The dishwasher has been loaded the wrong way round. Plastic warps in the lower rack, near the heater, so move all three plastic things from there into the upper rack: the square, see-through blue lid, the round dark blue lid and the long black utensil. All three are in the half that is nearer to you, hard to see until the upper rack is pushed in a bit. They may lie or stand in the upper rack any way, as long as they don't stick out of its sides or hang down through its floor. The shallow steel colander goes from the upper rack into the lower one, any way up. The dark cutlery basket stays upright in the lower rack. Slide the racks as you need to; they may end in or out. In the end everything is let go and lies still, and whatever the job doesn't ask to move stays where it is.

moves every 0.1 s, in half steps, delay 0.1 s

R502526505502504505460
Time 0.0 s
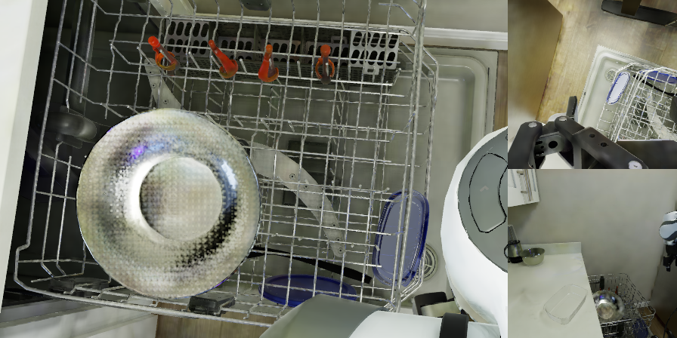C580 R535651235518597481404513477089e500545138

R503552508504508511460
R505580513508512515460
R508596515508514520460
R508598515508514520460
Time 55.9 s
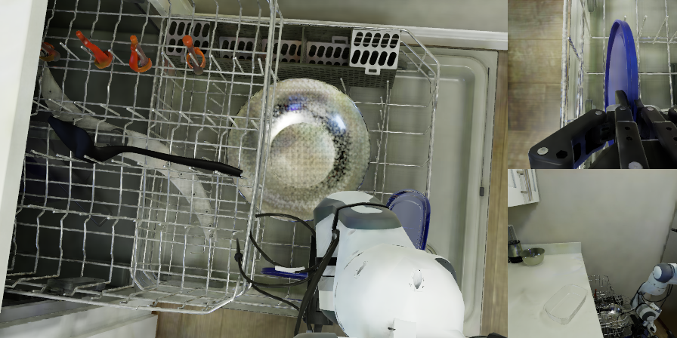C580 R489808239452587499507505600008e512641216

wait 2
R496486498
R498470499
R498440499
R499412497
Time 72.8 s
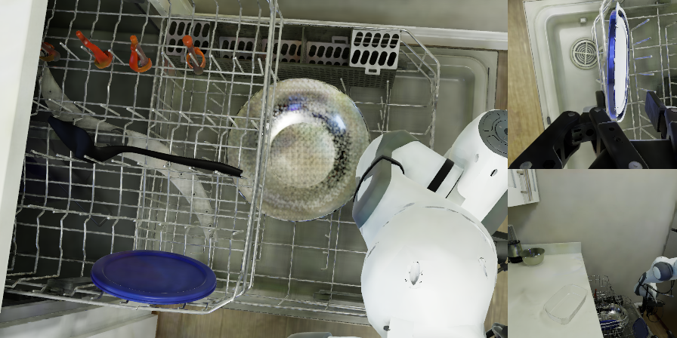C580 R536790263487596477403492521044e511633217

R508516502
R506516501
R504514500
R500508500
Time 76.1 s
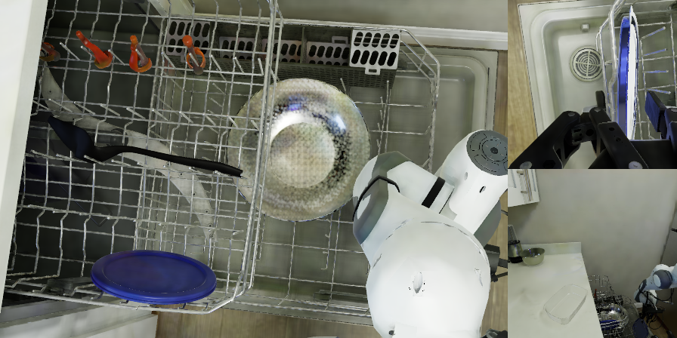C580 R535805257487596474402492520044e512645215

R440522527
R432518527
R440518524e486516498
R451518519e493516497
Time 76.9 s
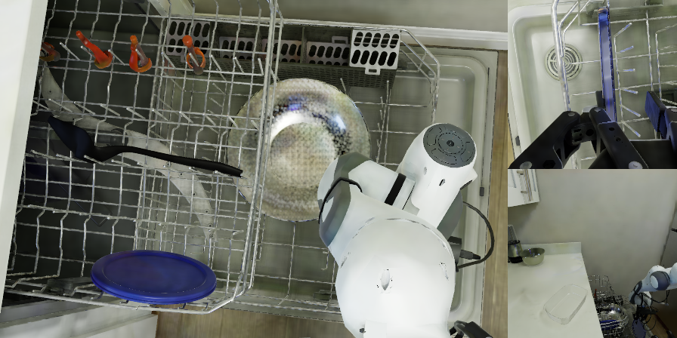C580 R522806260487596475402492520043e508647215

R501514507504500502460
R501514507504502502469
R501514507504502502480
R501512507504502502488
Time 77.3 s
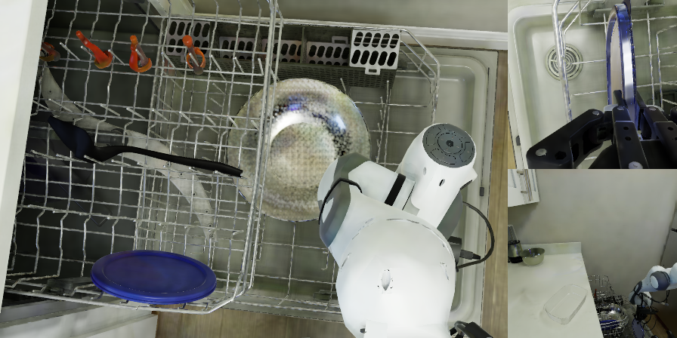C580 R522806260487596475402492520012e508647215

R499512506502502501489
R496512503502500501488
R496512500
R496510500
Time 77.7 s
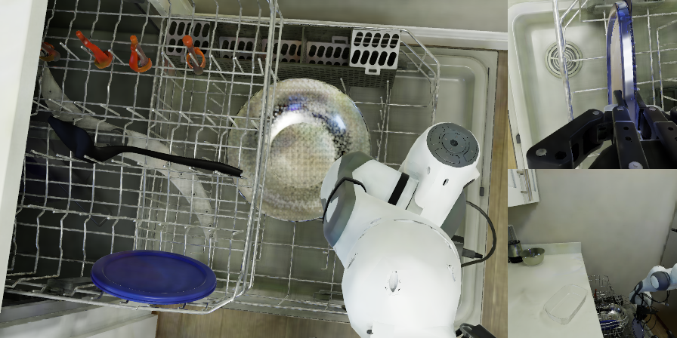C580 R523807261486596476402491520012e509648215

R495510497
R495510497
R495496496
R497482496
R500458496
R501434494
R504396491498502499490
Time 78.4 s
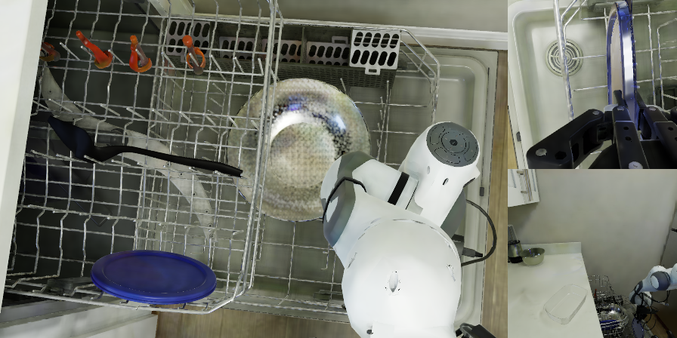C580 R523806262487596476402492520012e509646215

R506364487496504498490
R509342482493506497490
R512332475490510493490
R509340467488512492490
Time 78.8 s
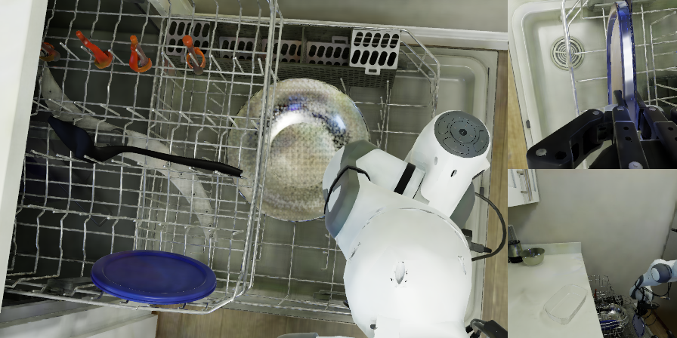C580 R525793265488597478403493522012e509635217

R505352458485514490490
R497392456486510491490
R493426459489506495490
R491454463492504498490e487448496
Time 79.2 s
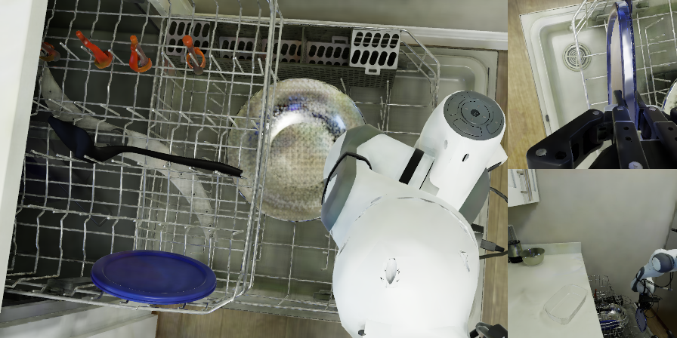C580 R527777265490596475404497527012e506620217

R494470466492502498490
R497476470494502499490
R496476476
R496476480
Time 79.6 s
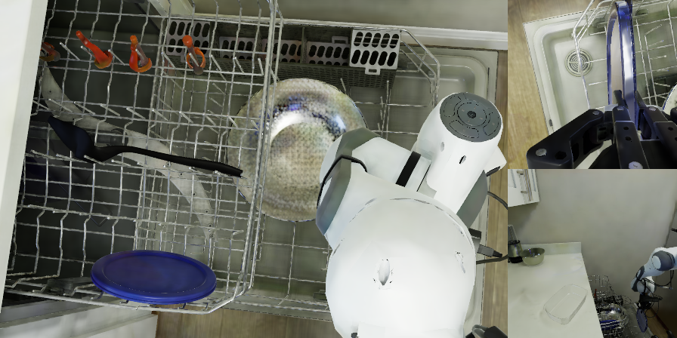C580 R527775262491596474404499529012e505617217

R497478488
R497484492
R497494496
hold
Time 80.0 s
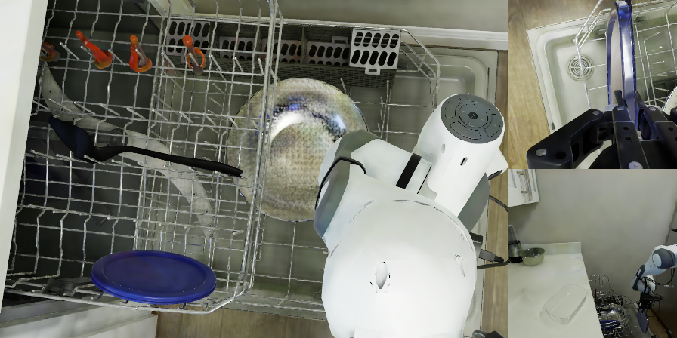C580 R526772260491596472404499529012e505613217

R500506500
R501508503
R503506504
R502506505
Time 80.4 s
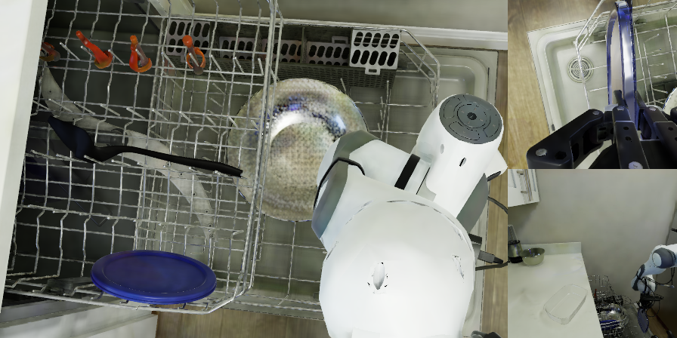C580 R526772260491596472404499529012e504613217

R502506505
R502506505
R500506504
R500506504
R500506504
R500506504
R500506504
R501504503
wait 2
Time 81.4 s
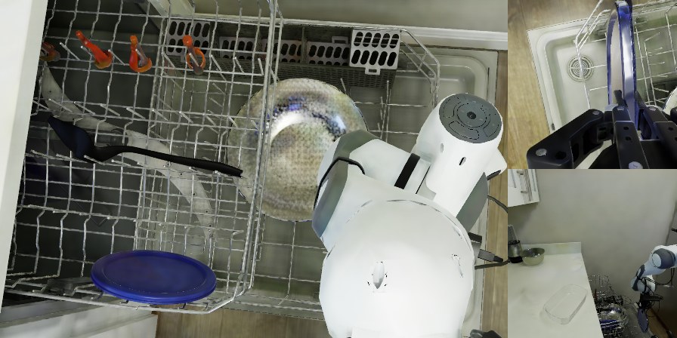C580 R526772260491596472404499529012e504614217

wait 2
R499466497502504501490
R495432496501506503490
R484386492503514504490
R472346484504522506490
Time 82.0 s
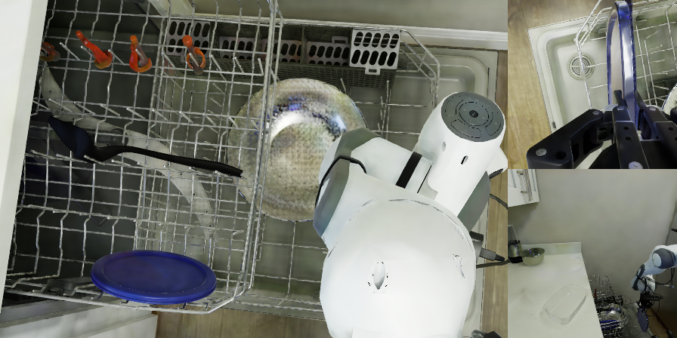C580 R527770261491596473405499530012e504611216

R458320476506530510490
R461354470505522509490
R456352461505524509490
R449352458506530510490
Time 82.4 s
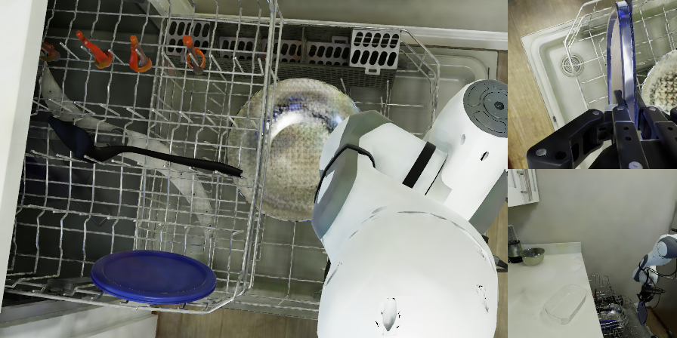C580 R524751263485596478409495541012e504595211

R441342456509538513490
R450374460508530511490
R444366460510532511490
R435362460512536512490
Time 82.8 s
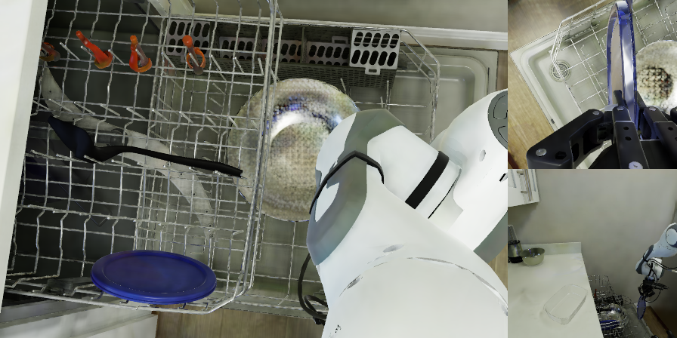C580 R519734262478596485417489554012e503580203

R420350459515544516490
R411340459517548515490
R432376461513534511490
R424384459514534509490
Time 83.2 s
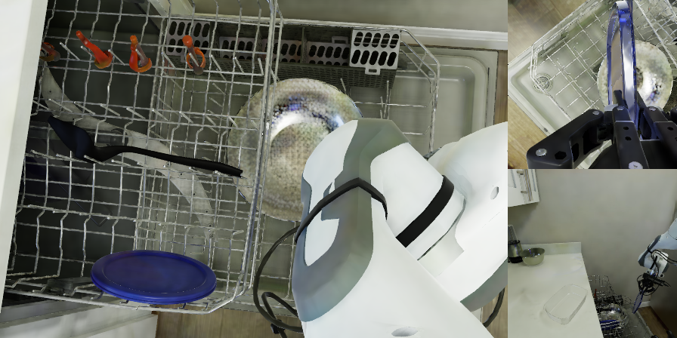C580 R509715261468595497431479570012e502566191

R413390458515540510490
R390394461515546510490
R374394457515550510490
R379414457514544509490
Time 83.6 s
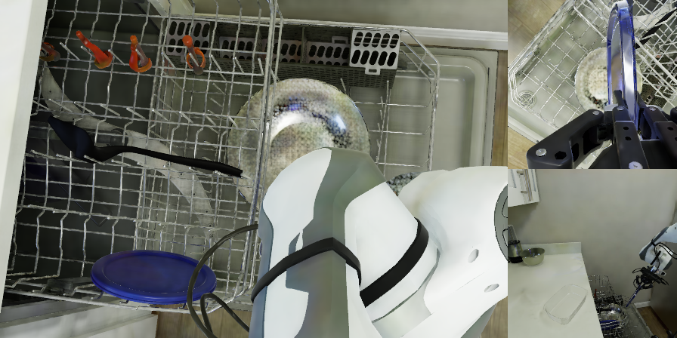C580 R496701260462592510449470580012e499556177

R390434456511540505490
R405454459507536503490
R438472463504528500490
R439488471503526499490
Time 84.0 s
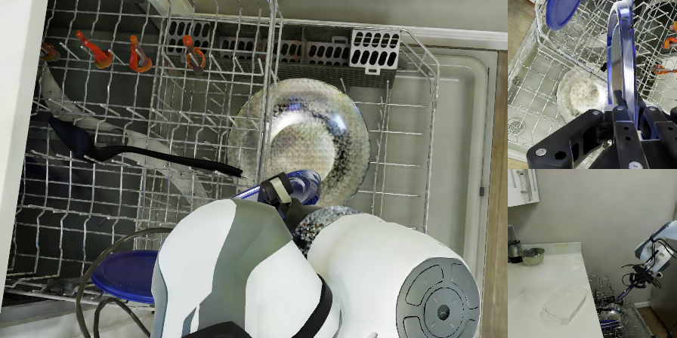C580 R478691257460589522467464587012e495550165

R438500477503528499490
R426508478500530500490
R442510479499524497490
R442526481497522496490
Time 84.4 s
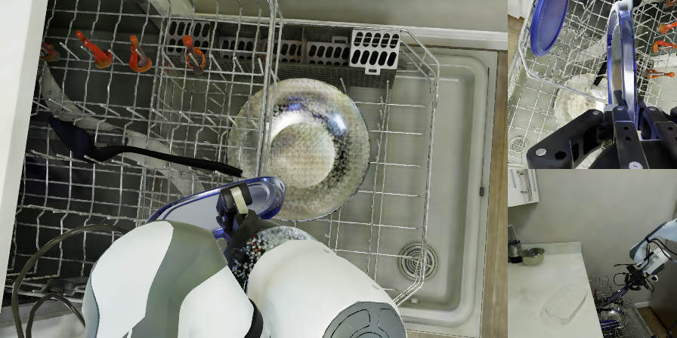C580 R466690256460587528480462590012e491550163

R443538488496524494490
R438550495494526495490
R452546499495520493490
R452556503495520493490
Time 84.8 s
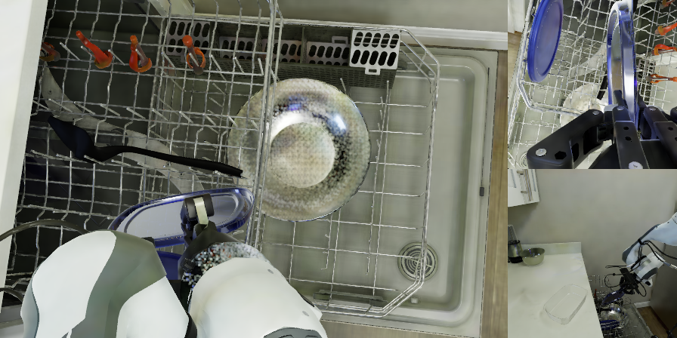C580 R456694254462588530491464593012e487551166

R454564509495522493490
R448572511493524492490
R461564508495516491490
R466572510496512489490
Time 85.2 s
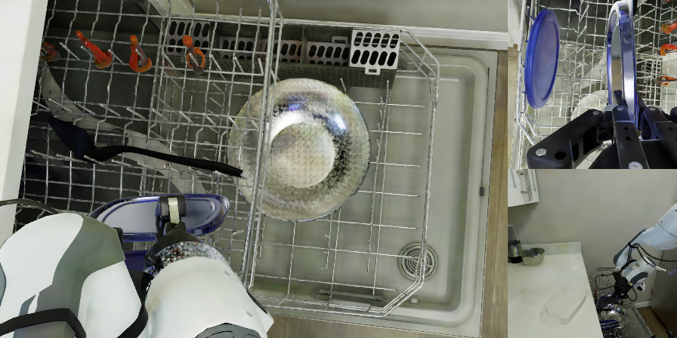C580 R446701255465588531502468595012e482556174

R469578514496512489490
R469586518496512489490
R481572515496508489490
R493580519497506488490
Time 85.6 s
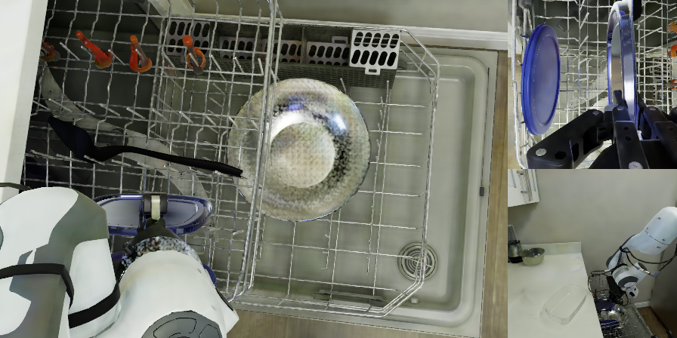C580 R438710256467589531510471595012e476563182

R502578519499504488490
R507576519502502487490
R509558513501500489490
R508552511500498491490
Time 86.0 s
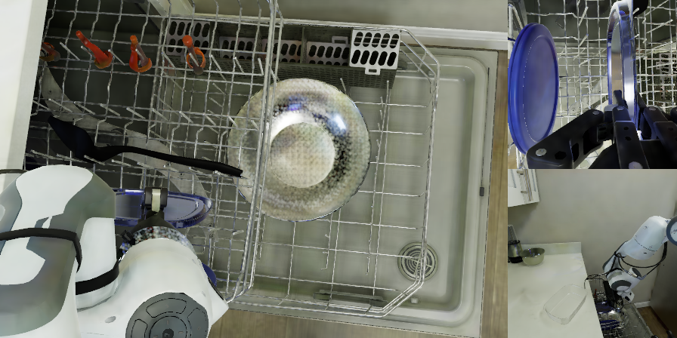C580 R437720259469590531513472595012e470571189

R509542509502496492490
R510538507502496492490
R511534505502496492490
R508530502501496494490
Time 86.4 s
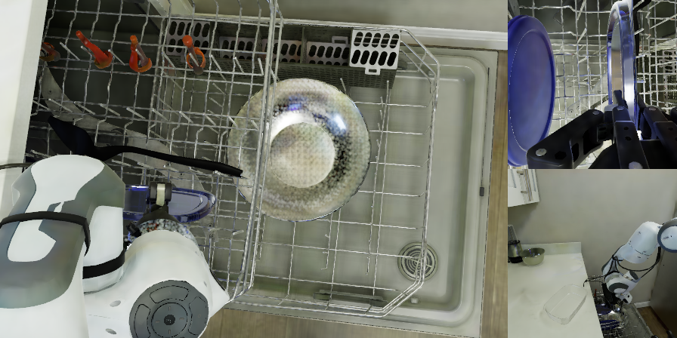C580 R436726261470590531513472595012e467576192

R509526500501496494490
R509524500501496494490
R512524499501496494490
R510524498501496494490
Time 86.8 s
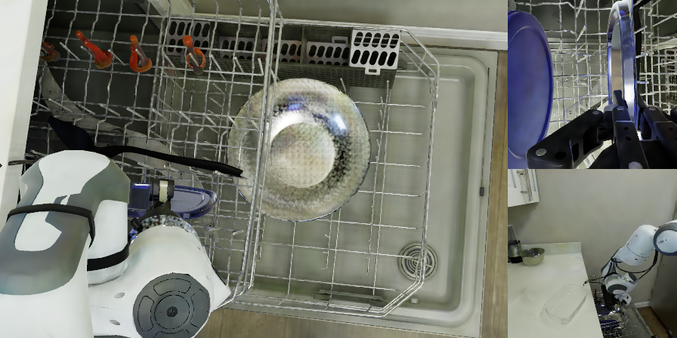C580 R436730263471591530513472595012e466579194

R511518496503496495490
R510512494503496495490
R511506492501496494490
R509502491501496494526
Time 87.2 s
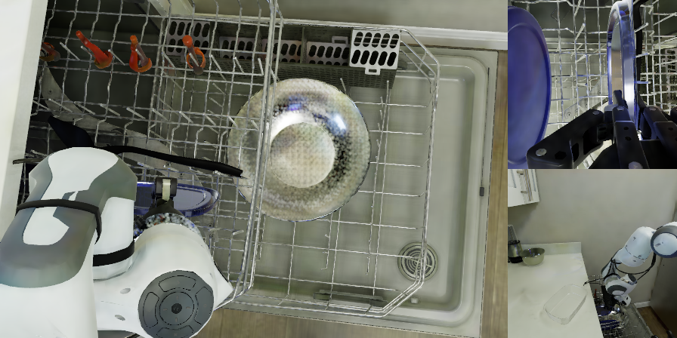C580 R436732263470590531514472595012e465581195

R509502491501496494526
R509502491501496494525
R511502492501498494515
R511502492500500496506
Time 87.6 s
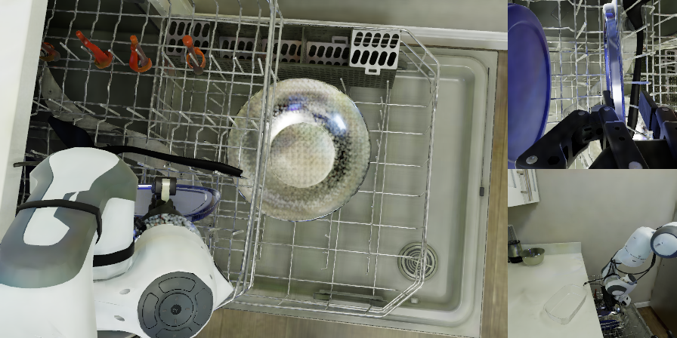C580 R436732263471590531512471595034e464581195

R508500493
R504500495
R504500497
hold
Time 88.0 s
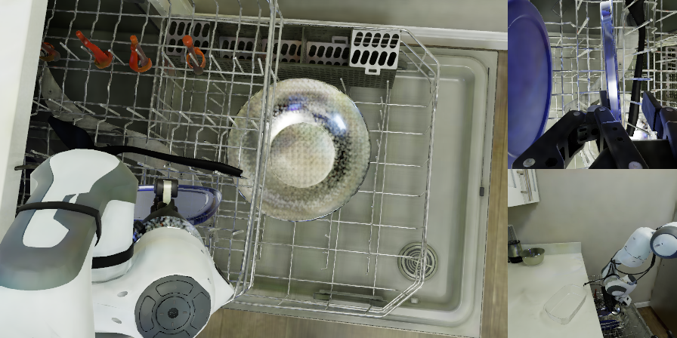C580 R437733263472591531511471595037e464581195

hold
hold
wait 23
R503478493
R508456488
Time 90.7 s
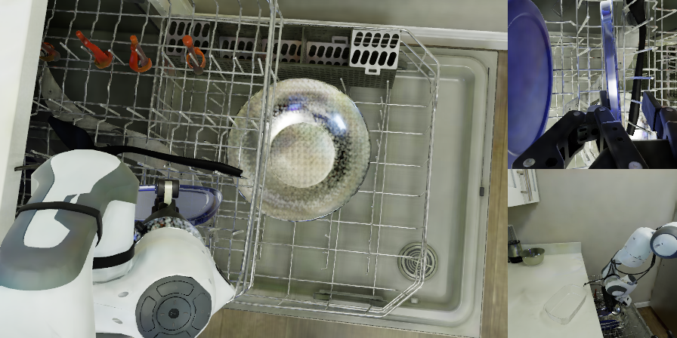C580 R438733262473591531511471595037e464580194

R517420479
R524392474
R527372471
R531362468
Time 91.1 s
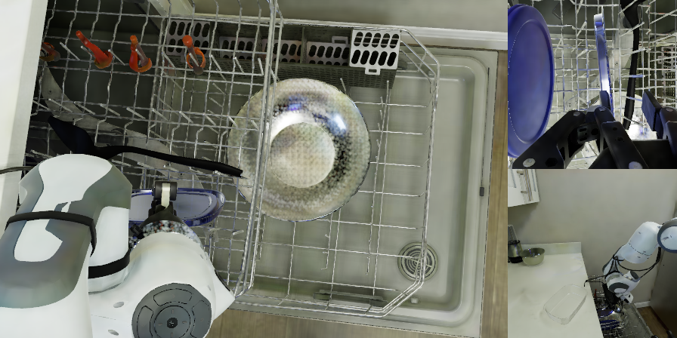C580 R439724261472591531512471595037e468574191

R527378471
R525398472
R520426472
R517444475
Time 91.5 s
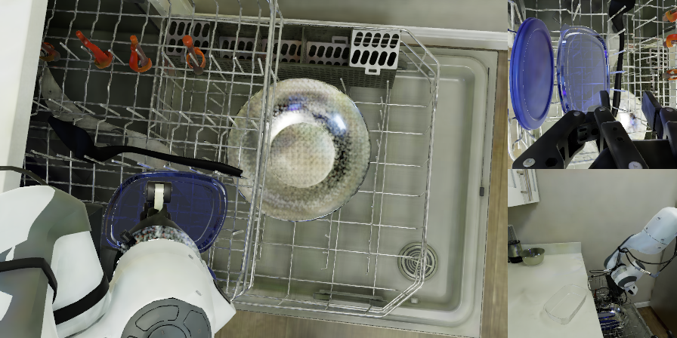C580 R442707259471590531512471595037e478562182

R511468481
R508482488
R504492495
R503496499
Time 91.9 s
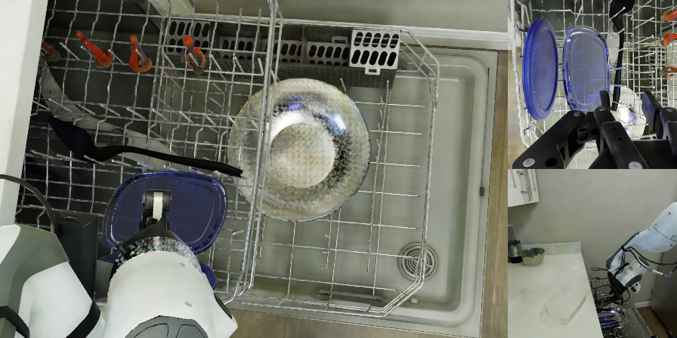C580 R443701256472591531512471595037e481558177

R501498503
R500498504
R500498504
hold
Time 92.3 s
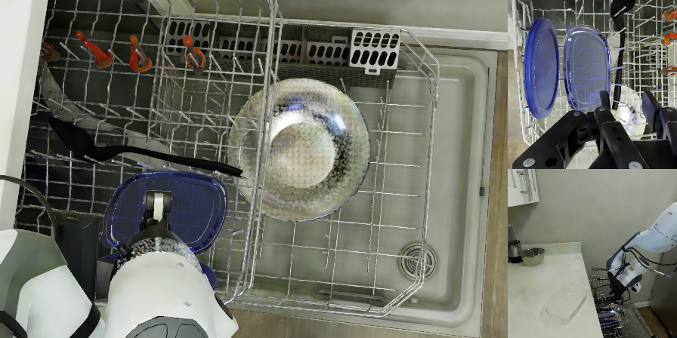C580 R443701256472591531511471595037e481557176

hold
hold
hold
hold
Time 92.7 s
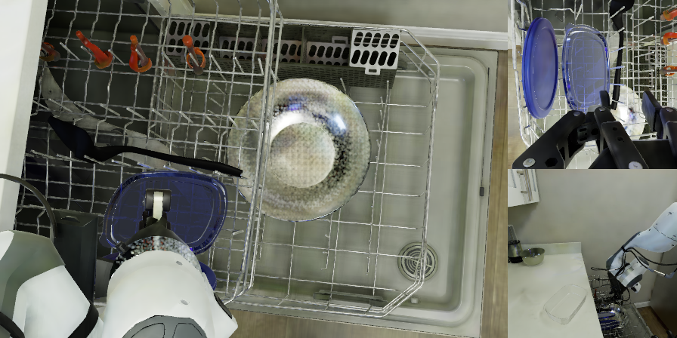C580 R443701256472591531511471595037e481557176

hold
hold
hold
hold
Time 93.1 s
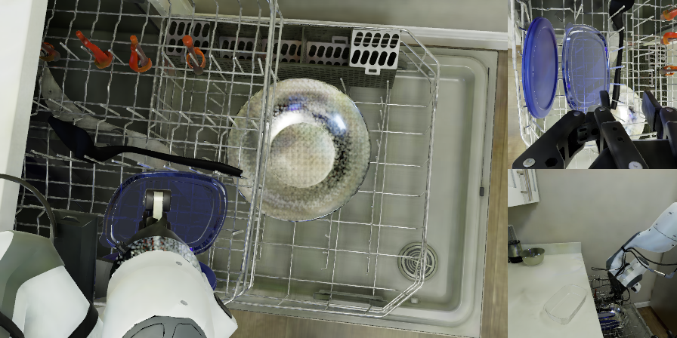C580 R443701256472591531511471595037e481557176

hold
hold
hold
hold
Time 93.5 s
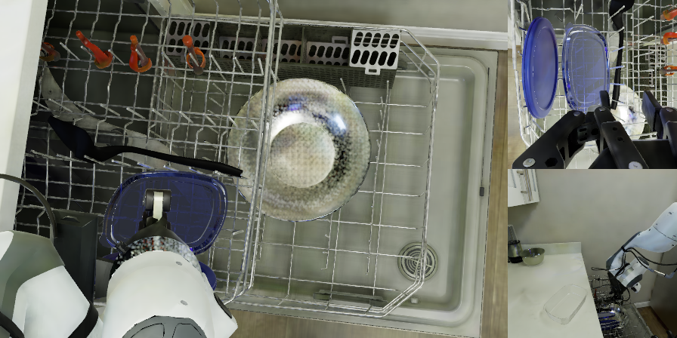C580 R443701256472591531511471595037e481557176

hold
hold
hold
hold
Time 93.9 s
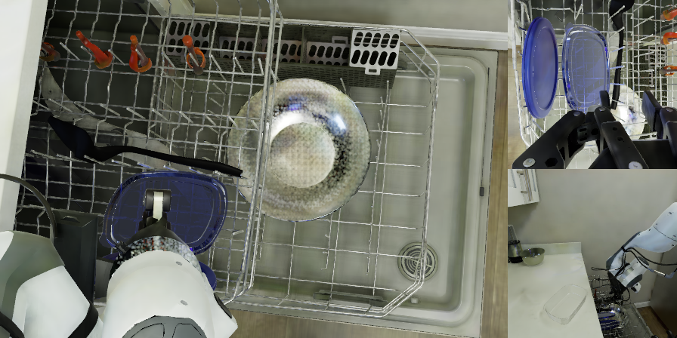C580 R443701256472591531511471595037e481557176

done
